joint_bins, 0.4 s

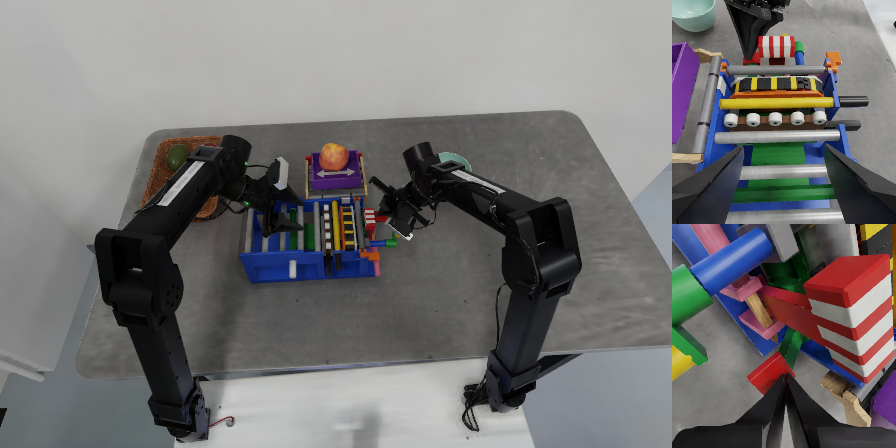R joints 15 106 78 -33 -23 -128, 418 -122 100, 30 44 -85, 44 73 53, 0. L joints -16 110 96 -59 47 70, 370 74 176, -3 -74 -68, -100 4 0, 61. Camera -134 23 865, 57 -4 -82, -8 -100 -1

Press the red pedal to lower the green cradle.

128 128 124 134 127 128 0 128 128 128 128 128 128 177
